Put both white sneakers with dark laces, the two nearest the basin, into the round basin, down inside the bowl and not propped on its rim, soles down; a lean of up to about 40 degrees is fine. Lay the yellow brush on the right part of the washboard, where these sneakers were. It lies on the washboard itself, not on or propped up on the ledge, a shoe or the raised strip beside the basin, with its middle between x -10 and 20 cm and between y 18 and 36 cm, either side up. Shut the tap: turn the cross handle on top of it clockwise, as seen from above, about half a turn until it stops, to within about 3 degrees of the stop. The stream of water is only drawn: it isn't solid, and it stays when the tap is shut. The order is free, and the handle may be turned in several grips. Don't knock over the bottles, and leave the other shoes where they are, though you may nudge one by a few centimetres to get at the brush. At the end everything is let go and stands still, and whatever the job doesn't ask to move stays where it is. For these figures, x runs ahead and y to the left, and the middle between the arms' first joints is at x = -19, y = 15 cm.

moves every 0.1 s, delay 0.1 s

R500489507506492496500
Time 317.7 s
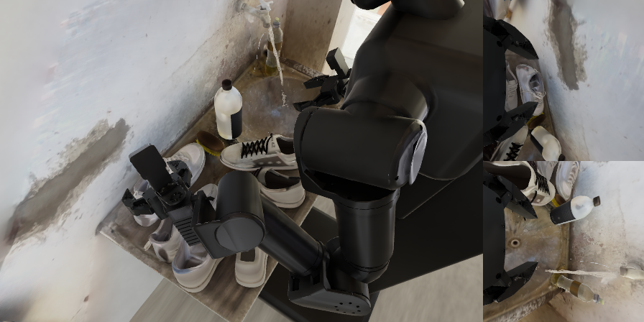C559 R546690433427559535544501590103e663616376 L443655336446558561576501565104e550648279

R499478515511484491500
R498462525518475487500e520489571
R496453530522469485500e518482587
R495451530524466485500
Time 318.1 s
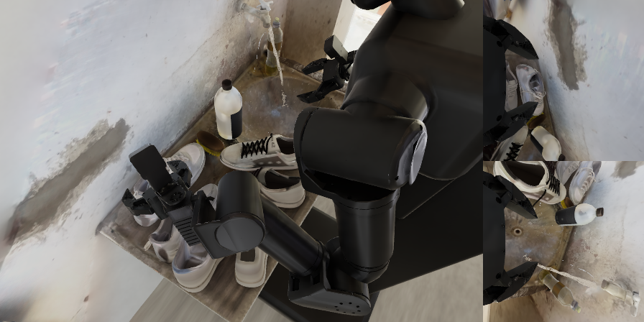C559 R546678440429566524510476597103e668612395 L443655336446558561576501565104e550648279

R496453530524467485500
R496456527524467485500
R495456526524466486500
R495459523524466487500
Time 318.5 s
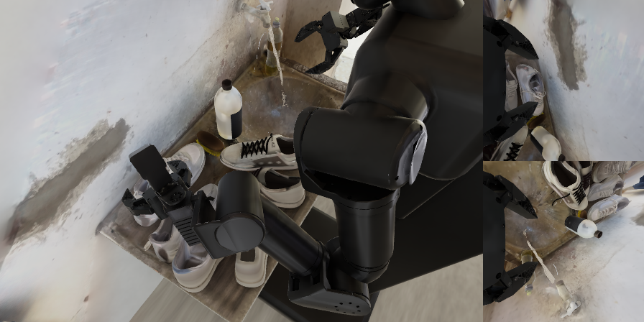C559 R544660450435575513456450575103e668599424 L443655336446558561576501565104e550648279

R496462523524467488500
R496464519523466489500
R494465519522466490500
R493466518522466491500
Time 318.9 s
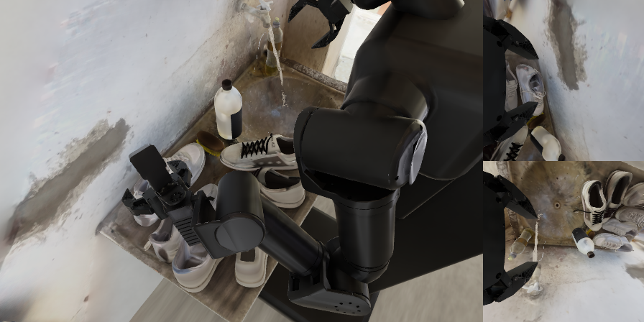C559 R543645456444582506421444524103e664589438 L443655336446558561576501565104e550648279

R491466516522465492500
R490468514521464493500
R489470513520464494500
R489474512518465494500
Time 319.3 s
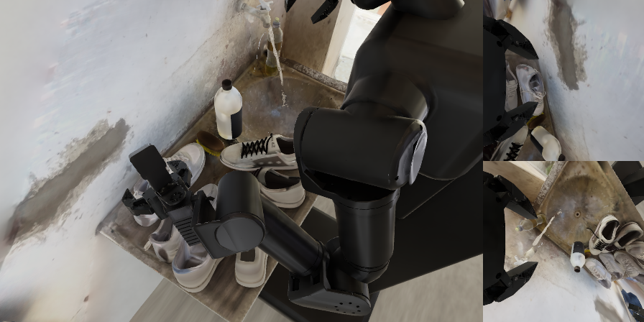C559 R540633460451587503419455463103e653582451 L443655336446558561576501565104e550648279

R489476511517464494500
R488479510516464494494
R487481510515464495494
R487485508513463495492
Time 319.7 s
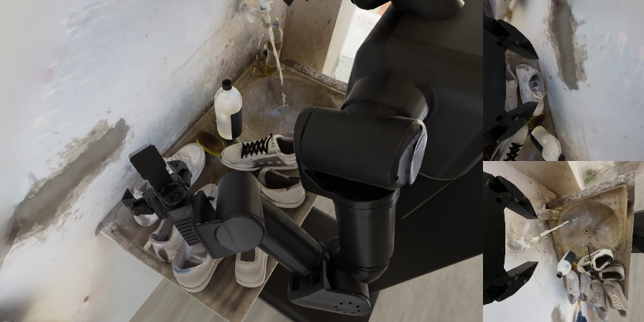C559 R536626463459591498450476417100e635573463 L443655336446558561576501565104e550648279

R487487508512464495494
R486489508511464495492
R486490506510464494494
R486493503509464494490
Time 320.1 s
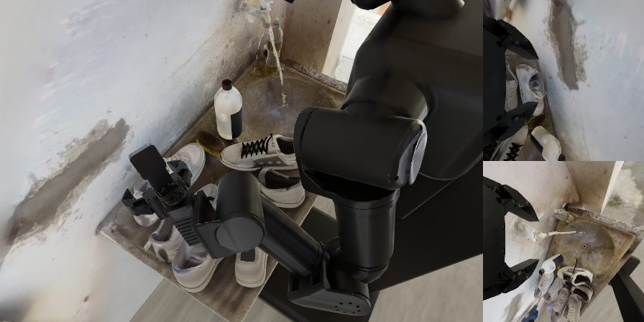C559 R531623466468594493495491400092e618563468 L443655336446558561576501565104e550648279

R488493506511458493492e482469495
R487492508512450491489e485468493
R486490507513442489492e486467492
R489488506515434486490e486467491
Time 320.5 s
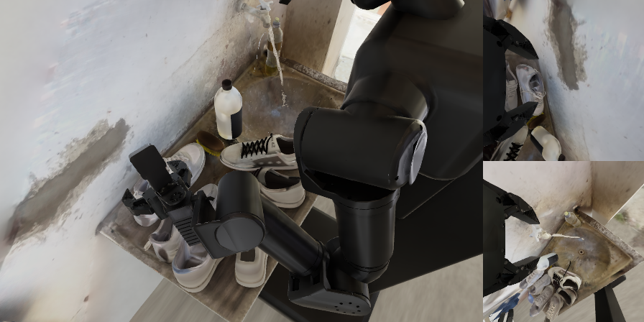C559 R525624469470595492524499403080e612556468 L443655336446558561576501565104e550648279

R496490504517428482493e485468491
R504493504519426479489e484470491
R510498507520429477492e483473491
R514503510517448480492e485479492
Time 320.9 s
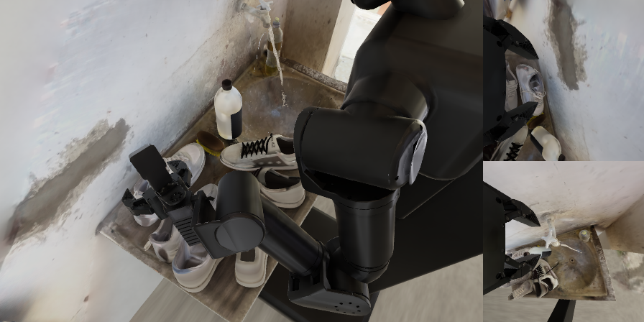C559 R518621469487599492583507444069e608549466 L443655336446558561576501565104e550648279

R508503511511467487495e488485494
R501501505503488496500
R500499503
hold
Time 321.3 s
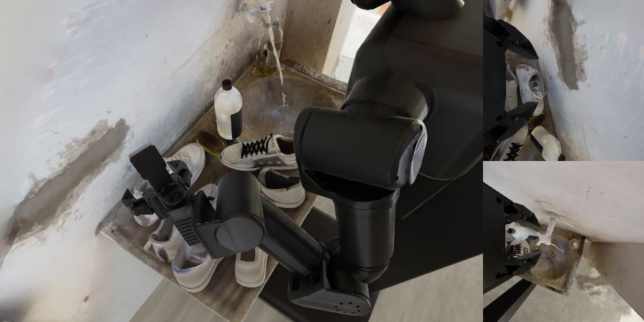C559 R520621471499600500595501470065e604545464 L443655336446558561576501565104e550648279

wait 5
R499507501
R497514501
R496520501500499500494
R497520501500499499494e491497499
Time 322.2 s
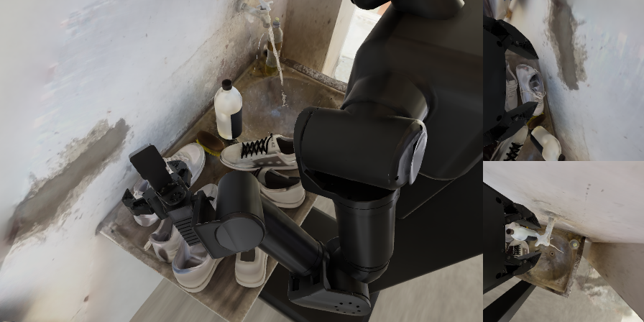C559 R519625472498600500596501470064e603545464 L443655336446558561576501565104e550648279

R498516500500500499495e492494497
R499512501
R499510500
R500510500
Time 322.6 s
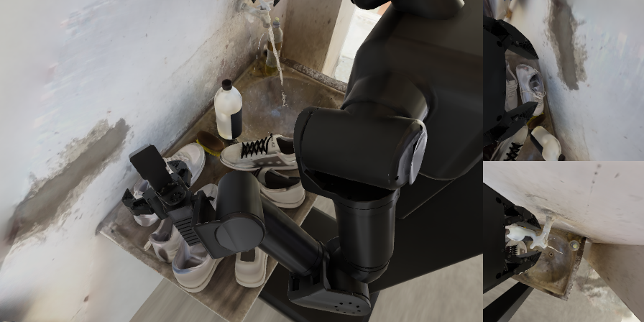C559 R518631473499600500596501470059e601545464 L443655336446558561576501565104e550648279

R500507499
R500506499
R500507499
R500505499500500500494
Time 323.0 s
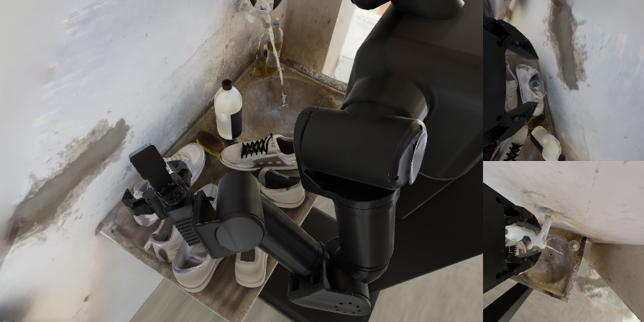C559 R518633473499600500595501470059e601545464 L443655336446558561576501565104e550648279

R500503499500500500494
R500501500500500500488e498496498
R500501499500499500488e498496498
R499500500501499500488
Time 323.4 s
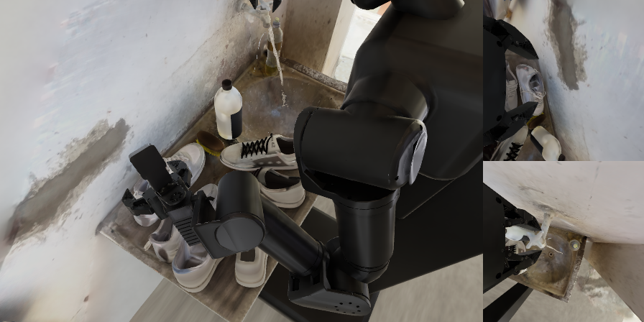C559 R519634472499600500596500471048e600545464 L443655336446558561576501565104e550648279

R499500500500500500488
R499500499500500500488
R500500500500500500488
R500500500500500500488
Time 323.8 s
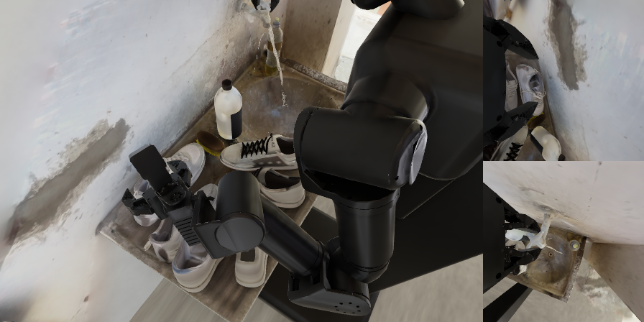C559 R519634473499600500596500470039e600545464 L443655336446558561576501565104e550648279

R500500500500500500494
R500500500500500500494
R500500500500511500494
R500500500500521500504
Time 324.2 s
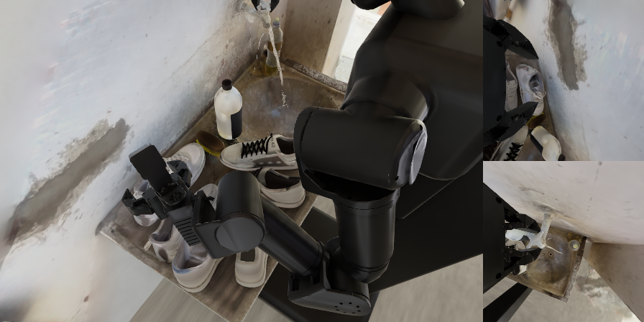C559 R519634473499600499593500464039e599544464 L443655336446558561576501565104e550648279

R500500500501525500500
R500500500501527500500
R500500500500527500500
R500500500500526499500
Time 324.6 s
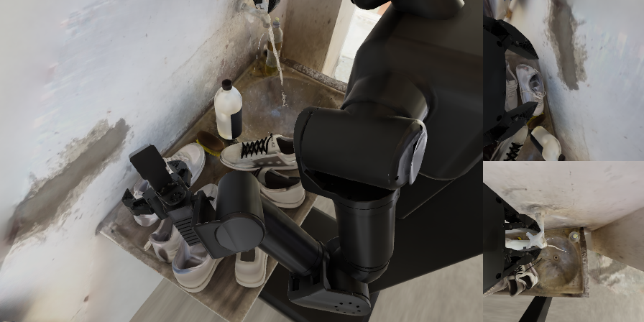C559 R519634473499600500572501430039e594543463 L443655336446558561576501565104e550648279

R500500500500525499500
R500500500500524500500
R500500500500521500500
R500500500500520500500e486498496
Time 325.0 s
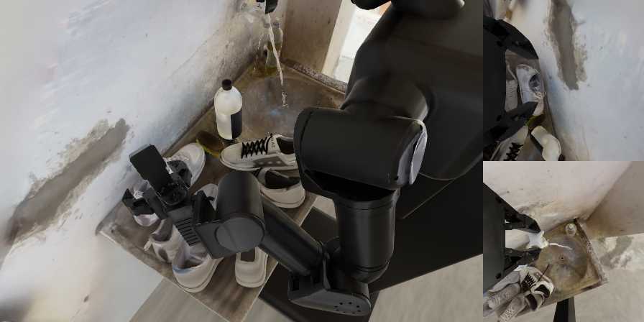C559 R519634473499600501544501410039e588544462 L443655336446558561576501565104e550648279

R500500500499517500500e487495494
R500499501500514500500
R500499501500513500500
R500499500500511499500
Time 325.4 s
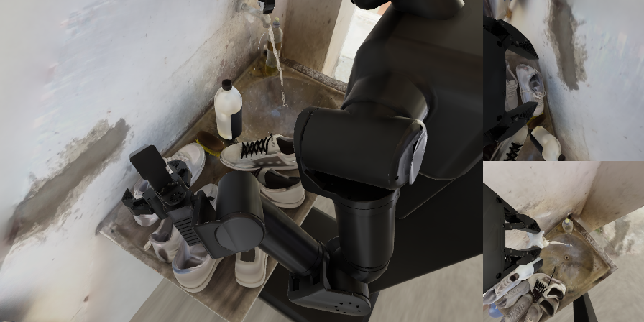C559 R519634472499600501522501403038e584543461 L443655336446558561576501565104e550648279

R500499500500511500500e492490492
R500500501499512500500e493485490
R501499502500513500500
R501499501500512500500
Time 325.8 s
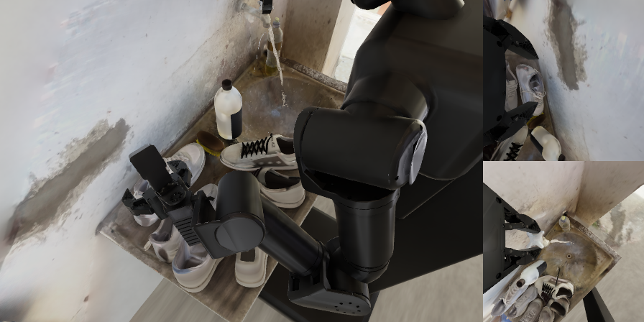C559 R519634472500600501505501400038e581541458 L443655336446558561576501565104e550648279

R500499501500512500500
R500499501500513500500e492486489
R501500501499513500500e492483486
R501499502500514499500
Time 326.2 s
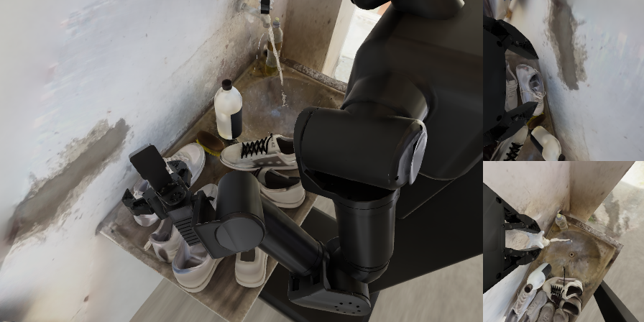C559 R519634472500600501487501401038e578538456 L443655336446558561576501565104e550648279

R501499501500515500500
R501499501500515500500
R501499501500516500500
R501500501500517500500
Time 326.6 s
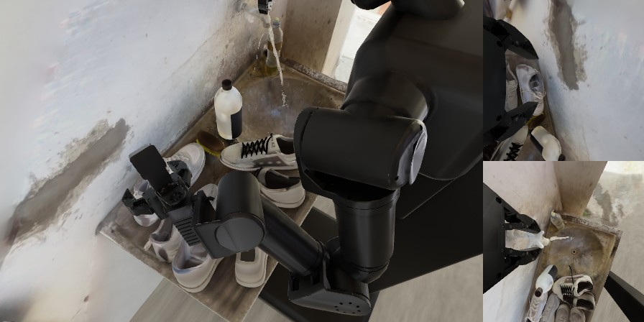C559 R519634472500600501465501406038e576534452 L443655336446558561576501565104e550648279

R502500501500519500500
R502499501500520500500e494487487
R502499501500521500500e494487486
R502500501500522499500
